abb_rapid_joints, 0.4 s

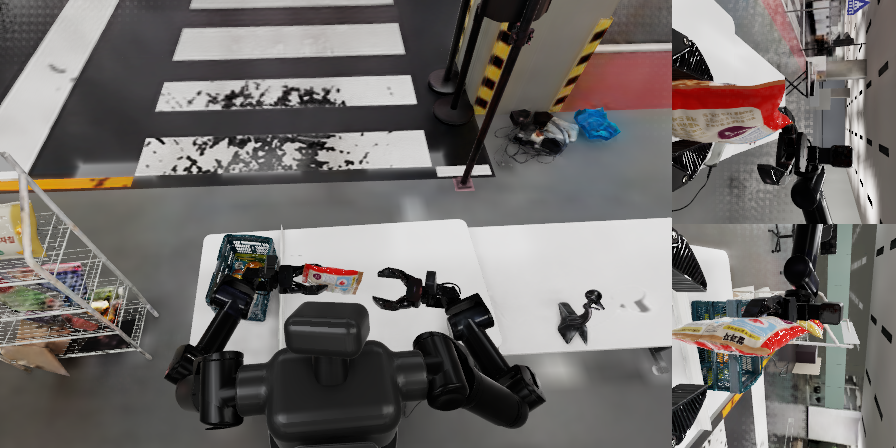R joints 14 -46 6 -104 -34 -11 56, 366 -159 321, 32 94 -13, 95 -32 3, 78. L joints -20 33 -32 -87 28 -2 -65, 412 2 307, -1 -99 -15, -100 1 0, 50. Camera -190 -1 1524, 56 -4 -83, -8 -100 -1
T_ROB_R: MoveAbsJ [14.3,-46.2,5.6,-103.5,-34.2,-10.6,55.9], vmax, fine, tool0;
T_ROB_R: g_MoveTo 77.8;
T_ROB_L: MoveAbsJ [-19.8,32.8,-32.1,-87.0,27.6,-2.2,-64.9], vmax, fine, tool0;
T_ROB_L: g_MoveTo 49.6;

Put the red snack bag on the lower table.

T_ROB_R: MoveAbsJ [12.8,-45.3,7.3,-103.8,-32.9,-9.4,54.7], vmax, fine, tool0;
T_ROB_R: g_MoveTo 78.4;
T_ROB_L: MoveAbsJ [-19.8,32.8,-32.1,-86.8,27.6,-2.5,-64.9], vmax, fine, tool0;
T_ROB_L: g_MoveTo 47.1;
